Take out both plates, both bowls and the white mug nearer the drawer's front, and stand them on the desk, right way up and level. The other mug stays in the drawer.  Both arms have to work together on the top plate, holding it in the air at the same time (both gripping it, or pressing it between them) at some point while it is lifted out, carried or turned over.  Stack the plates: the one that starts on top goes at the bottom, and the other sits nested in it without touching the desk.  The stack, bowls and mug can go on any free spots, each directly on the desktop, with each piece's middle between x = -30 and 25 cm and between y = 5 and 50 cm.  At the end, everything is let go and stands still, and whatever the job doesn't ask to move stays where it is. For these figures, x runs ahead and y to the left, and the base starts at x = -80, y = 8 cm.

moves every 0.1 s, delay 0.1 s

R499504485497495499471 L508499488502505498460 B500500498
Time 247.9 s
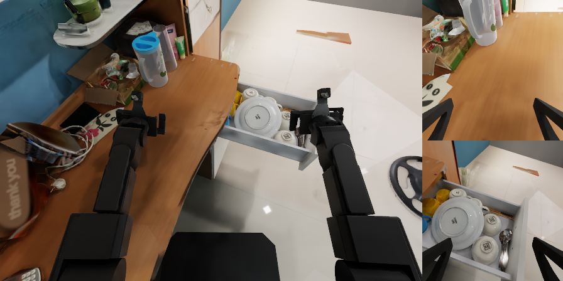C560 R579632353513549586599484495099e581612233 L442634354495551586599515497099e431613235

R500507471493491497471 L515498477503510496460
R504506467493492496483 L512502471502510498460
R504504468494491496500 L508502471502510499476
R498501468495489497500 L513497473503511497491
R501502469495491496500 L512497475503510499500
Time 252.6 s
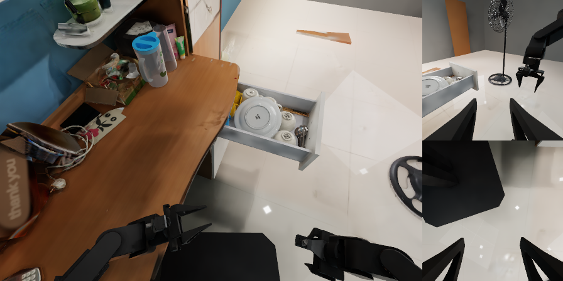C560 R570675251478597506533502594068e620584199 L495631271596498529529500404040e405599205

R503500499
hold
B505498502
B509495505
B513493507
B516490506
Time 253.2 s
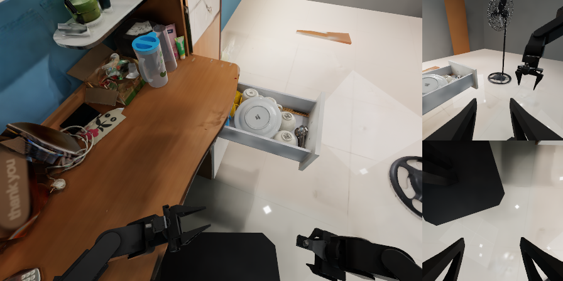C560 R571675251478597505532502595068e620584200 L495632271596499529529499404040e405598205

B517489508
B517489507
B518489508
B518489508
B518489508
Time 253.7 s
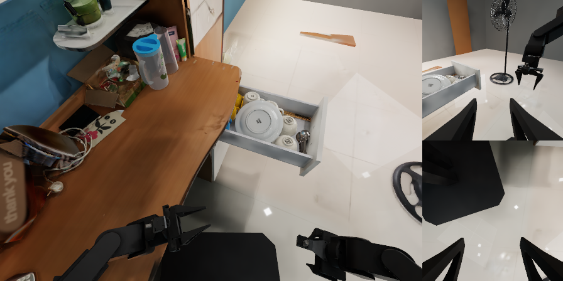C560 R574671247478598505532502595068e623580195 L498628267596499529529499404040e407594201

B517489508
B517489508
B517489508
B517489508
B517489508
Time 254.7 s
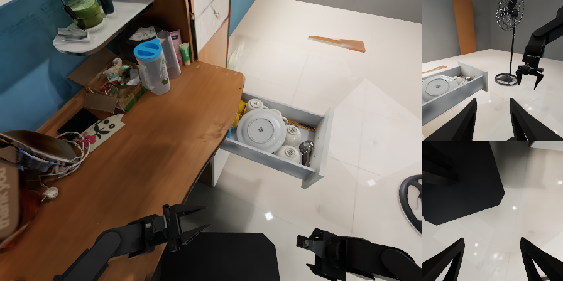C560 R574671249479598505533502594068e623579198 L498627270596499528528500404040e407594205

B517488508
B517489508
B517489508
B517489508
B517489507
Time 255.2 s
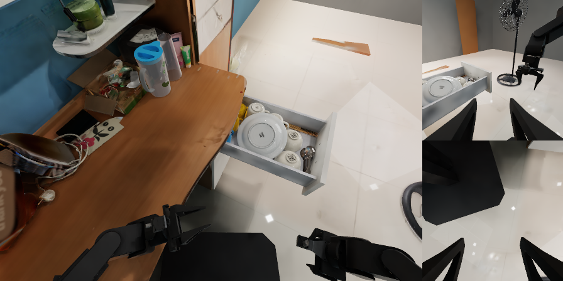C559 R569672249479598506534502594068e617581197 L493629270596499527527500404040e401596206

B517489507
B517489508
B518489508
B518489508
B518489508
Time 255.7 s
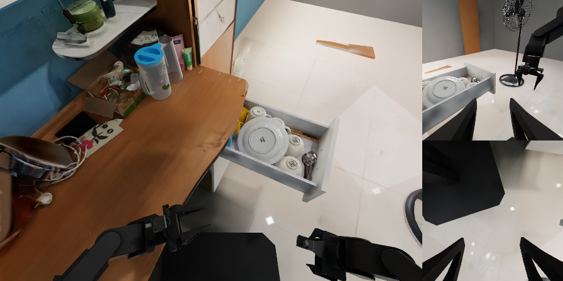C560 R573669248478598505532502595068e622578196 L497626268596499529529500404040e406592202

B517489508
B517489508
B517489508
B517489508
B517488508
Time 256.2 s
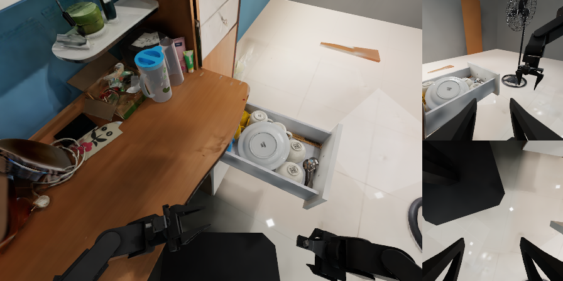C559 R571671248478598505532502595068e619579197 L494627268596499529529500404040e404594203

B517488508
B517488508
B517489507
B517489507
B517489508
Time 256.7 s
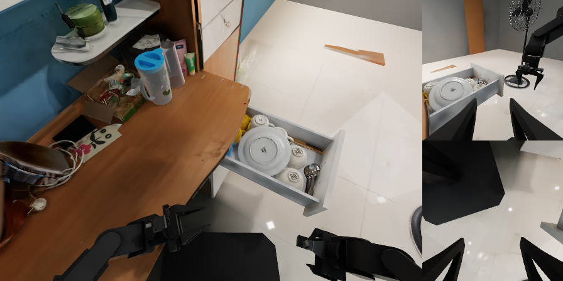C560 R572668249478598505532502595068e622577198 L496625269596499529529500404040e406592203

B517489508
B518489508
B518489508
B518489508
B517489508
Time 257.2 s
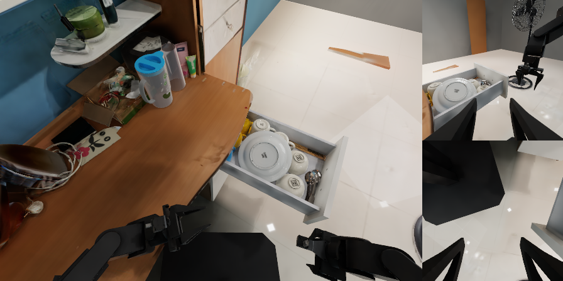C561 R571670248478598505533502595068e620579196 L495627268596499528528500404040e404593203

B517489508
B517489508
B517489508
B517488508
B517488508
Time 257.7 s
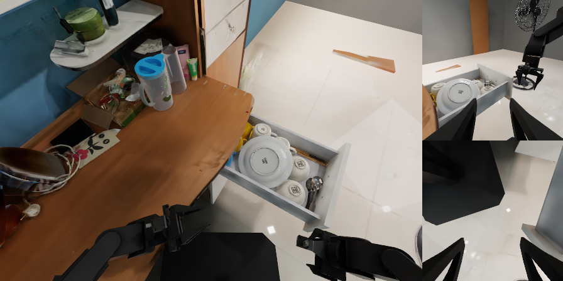C559 R575668251478598505532502595068e624576200 L499624271596499529529500404040e409591205

B517488508
B517489508
B517489508
B517489508
B517489507
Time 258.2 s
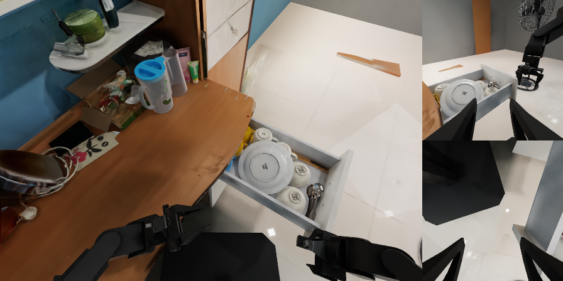C560 R571672249478598505532502595068e620581197 L495628269596499528528500404040e404595203

B517489508
B517489508
B517489508
B517489508
B517488508
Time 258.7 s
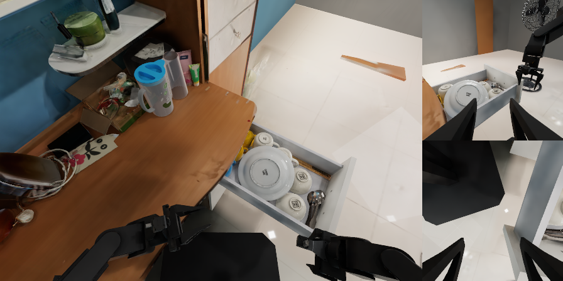C560 R568669247479598505533502594068e617578196 L492626268596499528528500404040e401593203

B517488508
B517488508
B517489508
B517489507
B517489508
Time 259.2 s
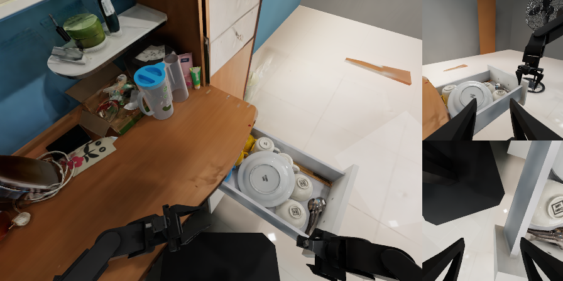C560 R574672248478598505532502595068e624581197 L498629268596499529529500404040e408596202

B517489508
B517489508
B517489508
B517489508
B517489508
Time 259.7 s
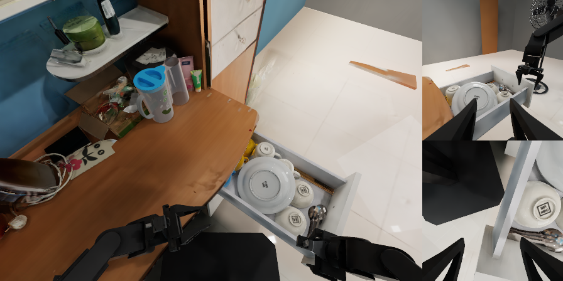C560 R574668246478598505532502595068e623577195 L498625266596499529529500404040e407592200

B517488508
B517488508
B517488508
B517489507
B517489507
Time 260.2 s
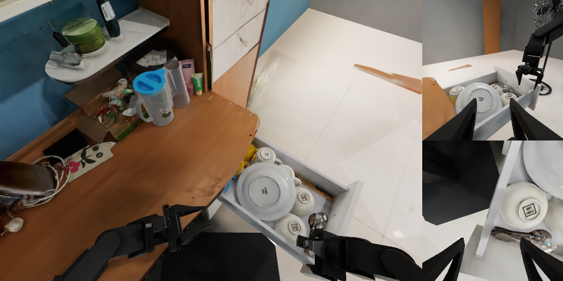C560 R573666250478598505532502595068e622575199 L497622270596499529529500404040e406589204

B517489508
B517489508
B517489508
B517489508
B517489508
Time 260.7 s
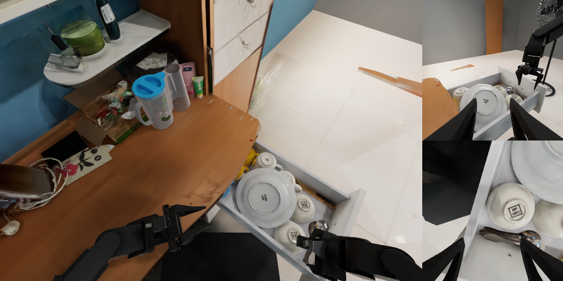C560 R570671248479598506533502594068e619580196 L494628269596499528528500404040e403595204

B517488508
B517488508
B517488508
B517489508
B517489508
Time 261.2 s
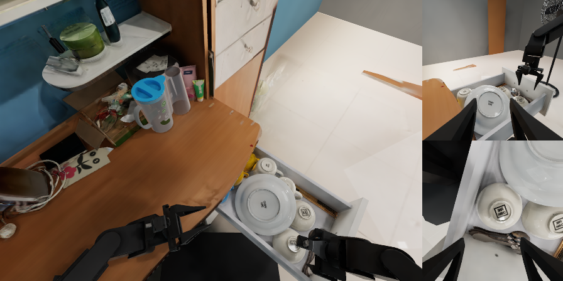C561 R573672248478598505532502595068e622580197 L497628268596499529529500404040e406595202

B513491505
B509494503
B505496501
hold
hold
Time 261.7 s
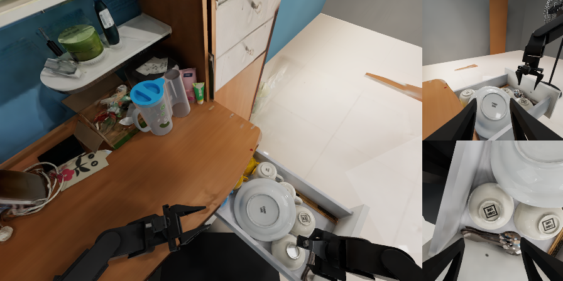C559 R573669249478598505532502595068e621578198 L496626268596499529529500404040e406592202

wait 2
R494514500
R490525500
R491523499499500500500
R488519503
R492518505
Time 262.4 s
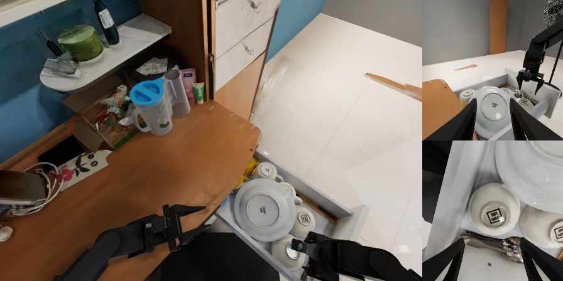C559 R571676247479598504530502595068e619581199 L496626268596499529529500404040e406592202

R491518504
R492514503
R494512504501500501500
R495511505
R495510504
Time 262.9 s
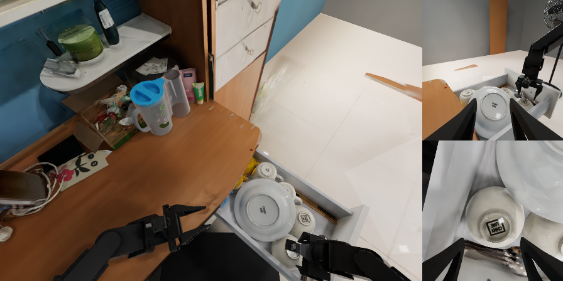C559 R569682247478598505530502595068e616585201 L496626268596499529529500404040e406592202

R494509504
R493509505
R494509505
R495507505
R496504504
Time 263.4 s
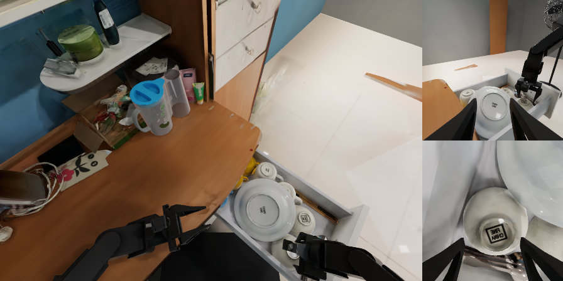C559 R568686247478598505530502595068e614587202 L496626268596499529529500404040e406592202

R496502505
R496501505
R496501505
R496501505
R496501504
R498501502
hold
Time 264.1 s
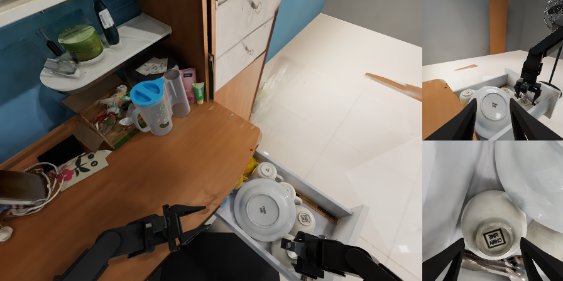C559 R567687248478597505530502595068e613588202 L496626268596499529529500404040e406592202

hold
hold
hold
R498500502500500500460
R497501503499500500460
R498500503499500500460
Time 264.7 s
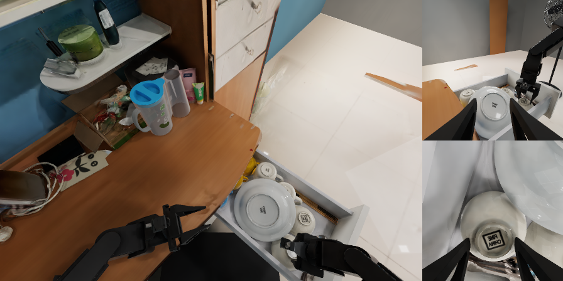C559 R567687249478597505530502595043e613588203 L496626268596499529529500404040e406592202

R499500502500500500460
R500499499500500500460
R500498498499500501460
R503492498
R507486498
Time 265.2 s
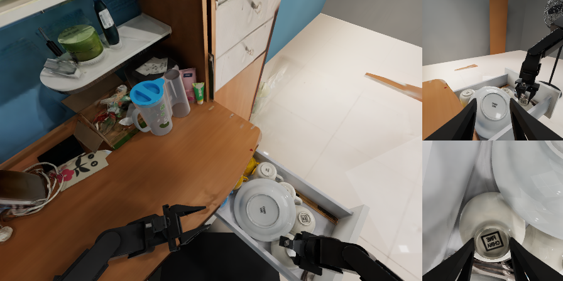C559 R566687250478597505530502595043e614588203 L496626268596499529529500404040e406592202

R509476497
R514468499
R516460499
R512455500
R504449502503499502490
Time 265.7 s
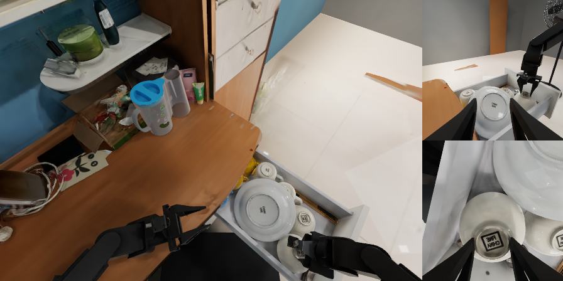C559 R570676248478597503531504595043e618583200 L496626268596499529529500404040e406592202

R499447503503498503490
R489455507503497509490
R484464511504496513490
R482474513504497516490
R481478515504497517490
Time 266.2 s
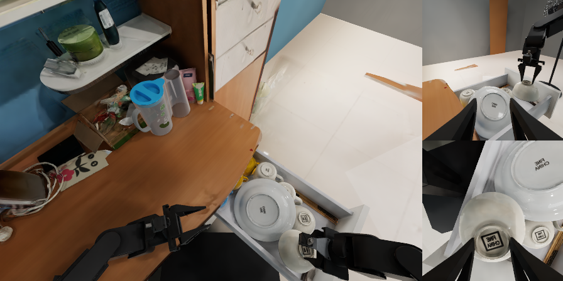C559 R565658250463593506528506596043e624575198 L496626268596499529529500404040e406592202

R482481519504497517490
R483483519504497517490
R485486516503497516490
R484487513502497516490
R483487513503497516490
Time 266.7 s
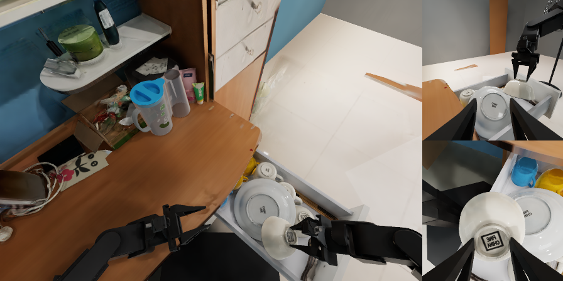C559 R553649259434574509521507597043e625576203 L496626268596499529529500404040e406592202

R481487514503497517490
R481488513502497516490
R477488515503498517490
R477487514503498518490
R477487513502497518490
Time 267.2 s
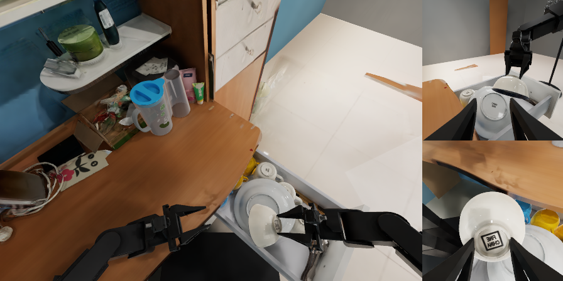C559 R542642266413549509514507599043e623581210 L496626268596499529529500404040e406592202

R478488514503497517490
R477487515503498518490
R477487514502498518490
R477488513502497517490
R477487514502497518490
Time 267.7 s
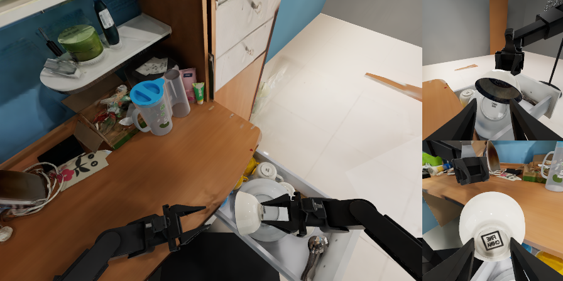C559 R530635273402516507507505600043e616588219 L496626268596499529529500404040e406592202

R477487514502497518490
R477489514502498516490
R477489513502498516490
R476491509502498512490
R477495507501499507490
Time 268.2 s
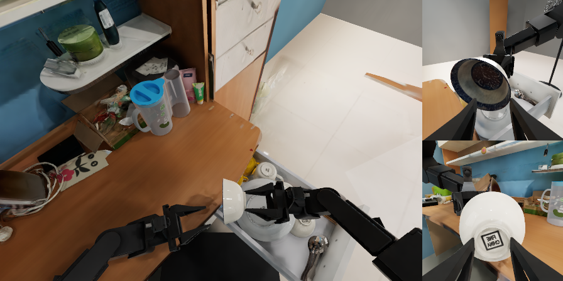C559 R519629279401486502502501600043e608595230 L496626268596499529529500404040e406592202

R482495503500499505490
R485497502
R488497502
R489496501
R491496501
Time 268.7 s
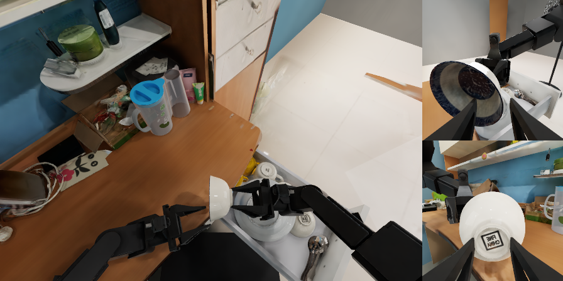C559 R511629280402481501500501600043e602598233 L496626268596499529529500404040e406592202

R492496501
R492496501
R492496501
R493496502
R496496501
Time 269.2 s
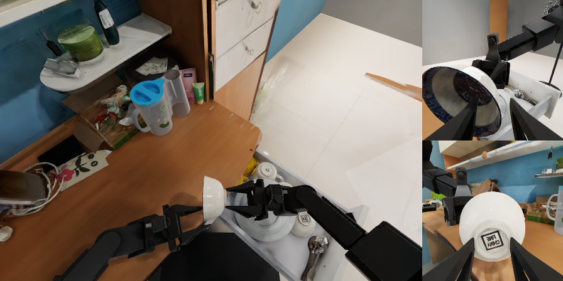C559 R507629280402481500500501600043e599599233 L496626268596499529529500404040e406592202

R498496502
R499496501
R499496501
R500496501
R500496501
R500496501
R500497501
R500497501
R500497501
R500497501
R500497500
R500498500
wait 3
L502502499
L503505498500499499500
L504507497
L505509497499500498500
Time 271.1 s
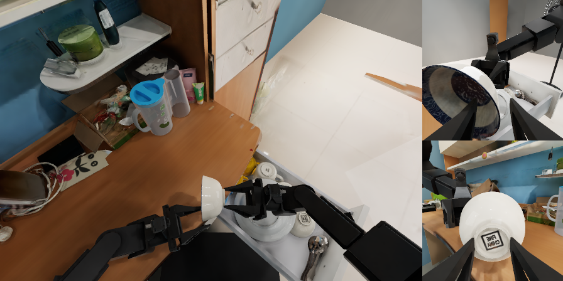C559 R506628280402481500500501600043e599600234 L496627268596499529529500404040e406593202

L507506497
L506504499
L505500502
L504500502
L504500502
L504499501
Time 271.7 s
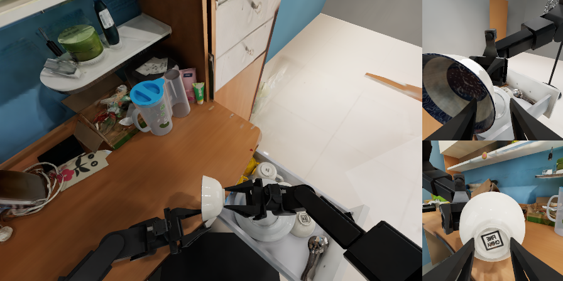C559 R506628280402481500500501600043e599600234 L497629267596498529529499404040e407593203

L503499501
hold
L501500501500500500460
L501500500500500500460
L500500500499500500476
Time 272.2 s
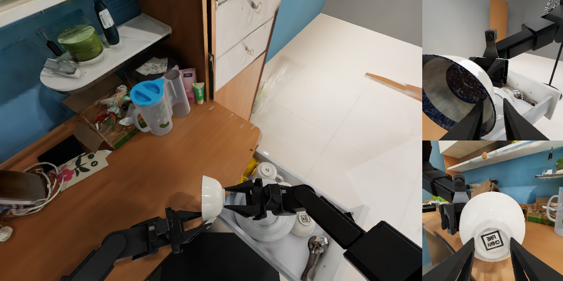C559 R506628280402481500500501600043e599600234 L497629268596497529529499404014e407594203

hold
hold
hold
hold
hold
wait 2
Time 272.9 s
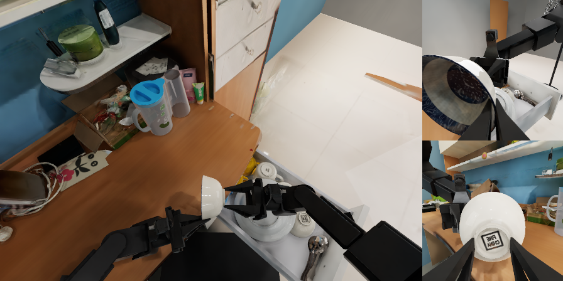C559 R506628280402481500500501600042e599600234 L497629268596497530529499404004e407594203

R503500500501500500528
R506501500501500500528 L500500500500500501497
R514504500500501499525 L499500505501500504497
R522509499499501496506 L499497510502500505497
R532515497498501491500 L498494520503501509497
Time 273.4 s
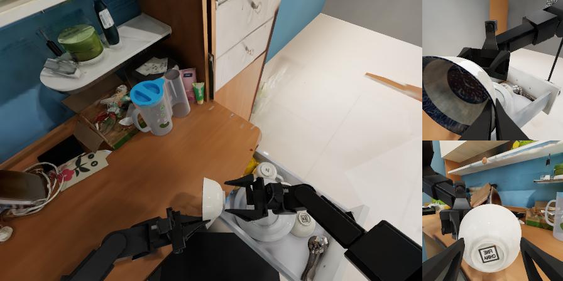C559 R508627281402478501501500600069e600599233 L497632267596504529529498404004e407594204

R535516495497501488500 L496489531505501512497
R536514495497502485500 L493486540508501514497
R536515492496503483500 L492487540507502516497
R536514491496503483500 L492488538506502517497
R536514491496503482500 L491488539507502518497
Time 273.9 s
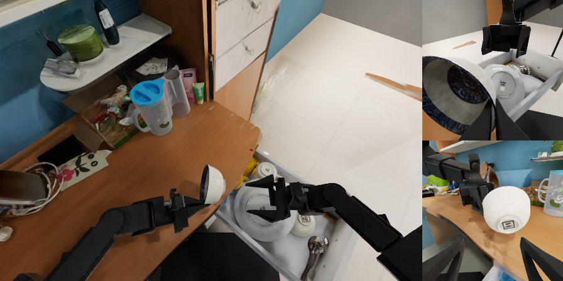C559 R525633281400504504504503600069e612592229 L496634281591533525524507403003e407596213

R536513492496503481500 L491488539507502517497
R536513491496503481500 L491488539507502517497
R536513491496503482500 L493489538506502517497
R536513491496503482500 L495489537506503516497
R536514491496503481500 L497492535505503516497
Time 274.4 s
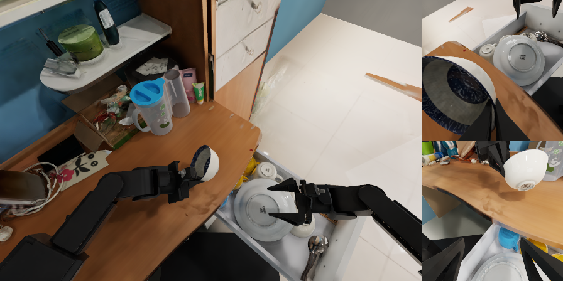C559 R539637280406533508511505599069e620585222 L492635296577559524516519403003e408597227

R536513491496502481500 L499496535504502516497
R536512490495502482500 L499501532504502516497
R537512491496503482500 L498504531504502516497
R537514490496503481500 L496506531503502517497
R537513490495503481500 L496507532503501518497
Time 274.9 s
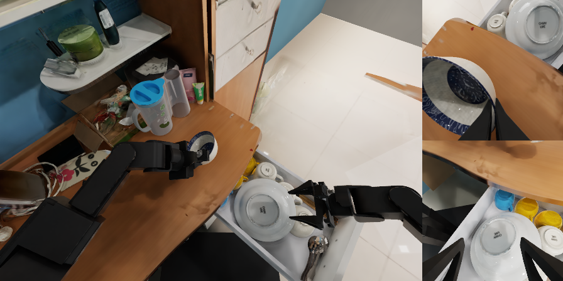C559 R557643278424565510518507598069e627577218 L489638311552582523502526404003e413596246

R536515491496503482500 L496506532504501517497
R536518492496503482500 L497506530503502517497
R534525490495502482500 L496507529503502517497
R531528491495503483500 L497506530503501516497
R525524491496503487500 L498502521502501510497
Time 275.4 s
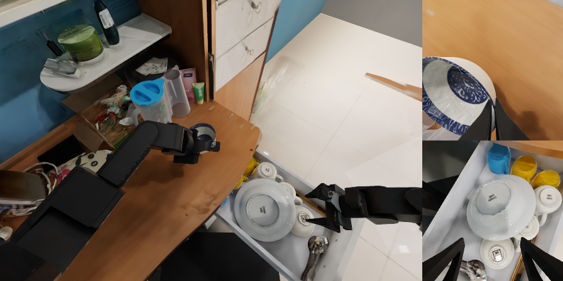C559 R570650277444582510524504597069e630574216 L486643323526593526490529405003e419595259

R523529490496503488500 L499502518502501508497
R526536489495502485500 L495505519502500511497
R523534488494503487500 L499504518502500509497
R516530491495503490500 L501501515502500505497
R515526495497502491500 L499501510501500503497
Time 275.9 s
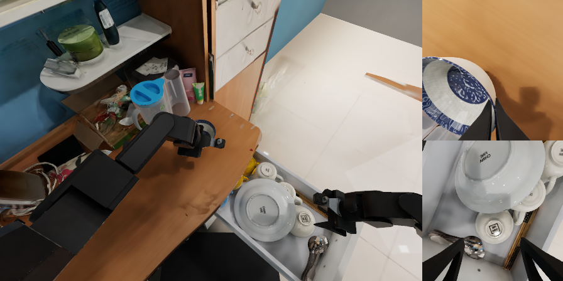C559 R581661275464593508527503596069e629575217 L485647329511596526483528405003e425593267

R516524495497502491500 L497501509502500503497
R513521493496502492500 L499499509502500502497
R510518493496502494500 L501497509
R509515494497502495500 L501496510502500501497
R509513494498501495500 L500495509
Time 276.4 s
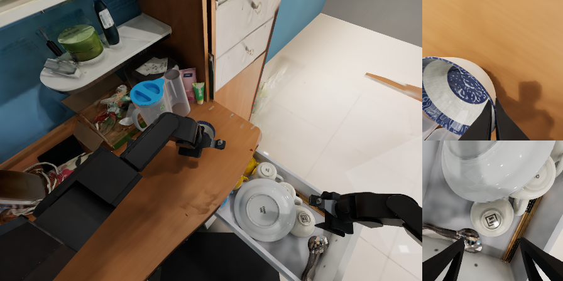C559 R585668275474596506530502595069e626578218 L484650330507596526481526405003e426593269

R507510494498501497500 L501497508
R504508494498501498500 L501500508
R504508494498501498500 L500502507
R503507495 L499503507
R504507494 L499502504
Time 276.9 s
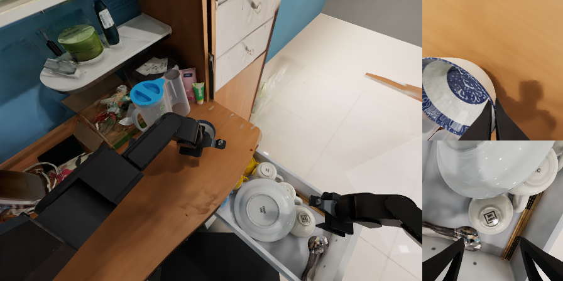C559 R586669275476597507530501595069e626578218 L485651332507596527481528406003e426592270

R504507494 L498501503
R503505495 L498501502
R502503496 L498501502
R501502498 L498501502
R501502498 L498501502
